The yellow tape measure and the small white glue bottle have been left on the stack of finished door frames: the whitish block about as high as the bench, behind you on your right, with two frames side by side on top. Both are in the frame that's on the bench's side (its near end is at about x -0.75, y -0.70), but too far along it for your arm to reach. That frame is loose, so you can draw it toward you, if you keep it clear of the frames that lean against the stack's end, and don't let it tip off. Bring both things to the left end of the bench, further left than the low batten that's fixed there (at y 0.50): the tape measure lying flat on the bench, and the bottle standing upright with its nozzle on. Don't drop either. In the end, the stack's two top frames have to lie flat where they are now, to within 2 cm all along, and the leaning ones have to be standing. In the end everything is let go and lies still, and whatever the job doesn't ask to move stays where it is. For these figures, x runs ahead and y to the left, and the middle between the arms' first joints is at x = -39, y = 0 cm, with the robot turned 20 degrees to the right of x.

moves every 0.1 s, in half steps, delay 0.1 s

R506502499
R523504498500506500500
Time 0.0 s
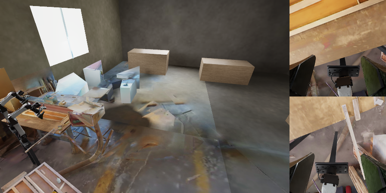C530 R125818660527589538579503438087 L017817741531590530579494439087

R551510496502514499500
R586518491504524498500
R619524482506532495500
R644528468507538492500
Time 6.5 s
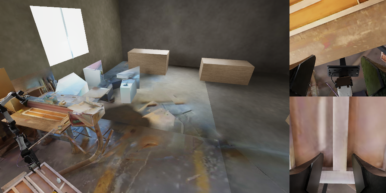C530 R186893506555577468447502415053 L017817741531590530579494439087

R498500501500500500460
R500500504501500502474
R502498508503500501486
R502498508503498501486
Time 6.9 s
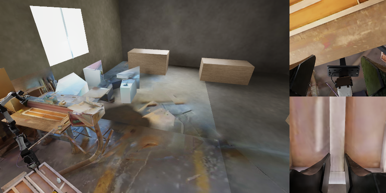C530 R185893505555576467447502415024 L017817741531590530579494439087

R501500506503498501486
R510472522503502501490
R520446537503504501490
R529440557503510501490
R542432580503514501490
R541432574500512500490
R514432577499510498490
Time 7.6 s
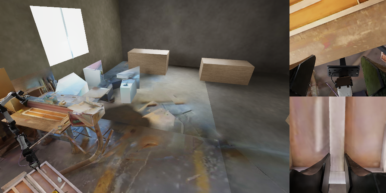C530 R189893511552578466444502417024 L017817741531590530579494439087

R486430575498508496490
R455432570497504495490
R445434561495502494490
R442436551494502492490
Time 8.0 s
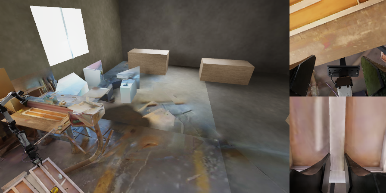C530 R182893523549580467442502419024 L017817741531590530579494439087

R468436530493502490490
R468438526492502488490
R463438529492502488490
R443440540492502488490
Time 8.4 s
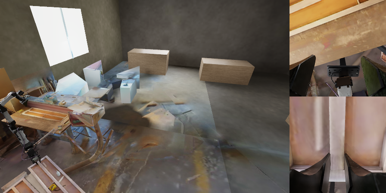C530 R173893531549580466442502419024 L017817741531590530579494439087

R464440526493502490490
R465440525492500488490
R463442524491500486490
R444444537492502488490
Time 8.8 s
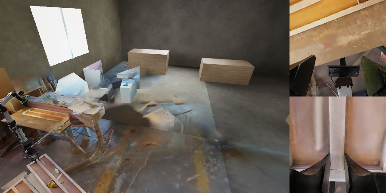C530 R165893538549581467442501419024 L017817741531590530579494439087

R463444524492502488490
R464448521492502488490
R461448520491502486490
R445450533491502486490
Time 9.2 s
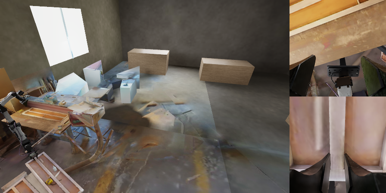C530 R155892545549581467442502418024 L017817741531590530579494439087

R463450520491502486490
R465452519490502487490
R465452519490502487490
R450454530491502486490
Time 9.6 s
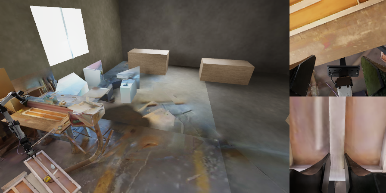C530 R146892552549581467442502418024 L017817741531590530579494439087

R466454516491502486490
R469456514491502486490
R472458511490502487490
R469458514490502487490
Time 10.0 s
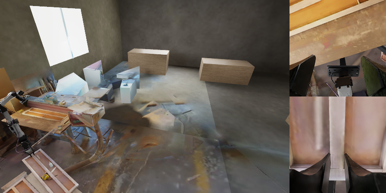C530 R136892558549581467442502418024 L017817741531590530579494439087

R475458512490502487490
R485464505490502487490
R491468500491502486490
R496472495491502486490
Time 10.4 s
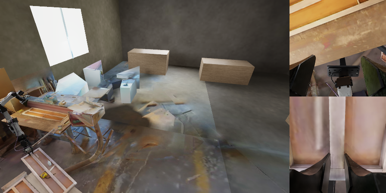C530 R131892562549581467442502418024 L017817741531590530579494439087

R499474494492502488490
R501474493492502488490
R504480494493502490490
R504486494493502490490
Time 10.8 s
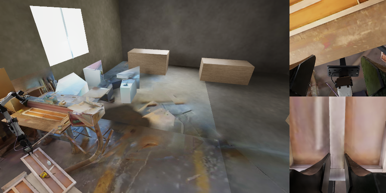C530 R130892562550580466442502418024 L017817741531590530579494439087

R504492494494502492490
R504492494494502492490
R504490494495502494490
R504490494495502494490
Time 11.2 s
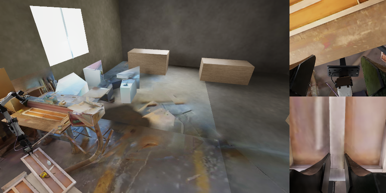C530 R130893562551579466442502418024 L017817741531590530579494439087

R503488492497502493490
R503488492497502493490
R504488494497502495490
R504488494497502495490
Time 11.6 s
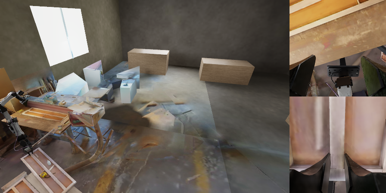C530 R129893562552578465443502418024 L017817741531590530579494439087

R504488494497502495490
R504490494497502495490
R504492494
R504494494
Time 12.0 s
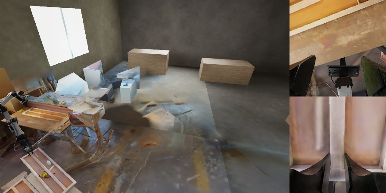C530 R129892562553578465443502418024 L017817741531590530579494439087

R504494494
R505494496
R505494496
R505494496
R505494496
R505496496
R505496496
R505496496
R505494496
R505456496497502499540
R505418496497502499540
R514404491498498501540
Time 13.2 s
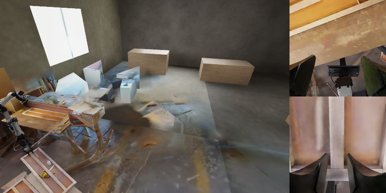C530 R131887561555575462440503420062 L017817741531590530579494439087

R515416495502496508525
R520464504508494518519
R526492508513492523507
R544512499511490524500
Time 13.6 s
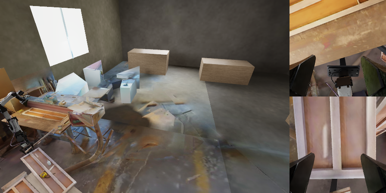C530 R138871556559570459440505420087 L017817741531590530579494439087

R555524490509492524500
R554528488507494523500
R559526484506494522500
R561524480503494521500
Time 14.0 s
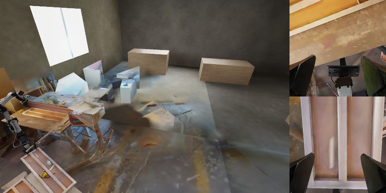C530 R149871553558573463441506420087 L017817741531590530579494439087

R567524478503492521500
R540528490503492521500
R540530492504492522500
R546532490502494523500
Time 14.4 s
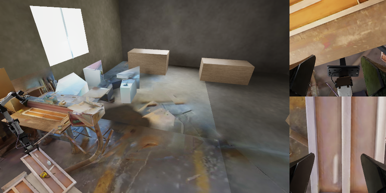C530 R160871548558573464441507419087 L017817741531590530579494439087

R567534482502492523500
R543536493502492523500
R540538495503492525500
R542540491503492525500
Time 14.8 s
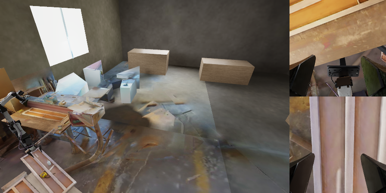C530 R171870543558573464442507419087 L017817741531590530579494439087

R563540484503492525500
R539544497505492524500
R536548501506492526500
R539548499506492526500
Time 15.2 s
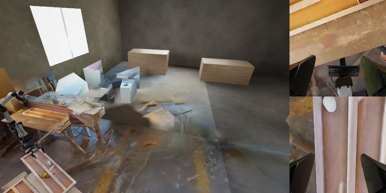C530 R181869539558573465442507419087 L017817741531590530579494439087

R557546489503492525500
R538552500503492525500
R523558507505492529500
R516558510505492529500
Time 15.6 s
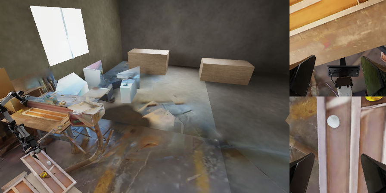C530 R192869534558573465442507418087 L017817741531590530579494439087

R520554506504492527500
R514556511504492527500
R509558514504492527500
R503560516504492527500
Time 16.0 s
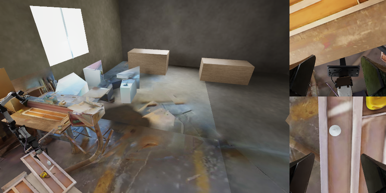C530 R198868532558573465443507418087 L017817741531590530579494439087

R501560517503492525500
R500562518503492525500
R501560517503492525500
R503560516501492526500
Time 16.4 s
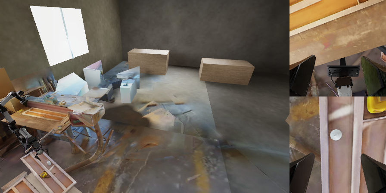C530 R200868531558574466443507418087 L017817741531590530579494439087

R498560519501492526500
R490560522503492525500
R486560522503492525500
R488560521502492523500
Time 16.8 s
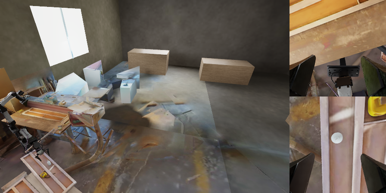C530 R201869530557574466443507418087 L017817741531590530579494439087

R490558520502492523500
R489558518502492523500
R489554518501492522500
R487538515500494518500
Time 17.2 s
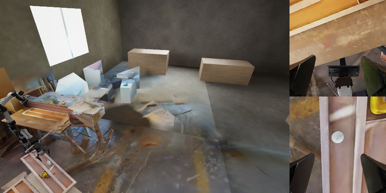C530 R201874532554578468443505418087 L017817741531590530579494439087

R490516507498496510500
R493500499
R497496495
R498496496
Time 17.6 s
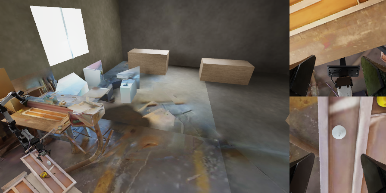C530 R200876533550580468445502417087 L017817741531590530579494439087

R499496498
R499496498
R499496498
R499496498
R499496498
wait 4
R503494501
R502492499
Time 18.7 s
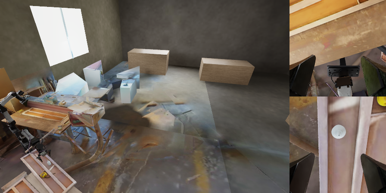C530 R199877533550581468445501416087 L017817741531590530579494439087

R504492498
R515514491499500498475
R527530483499500498475
R534542478499500498486
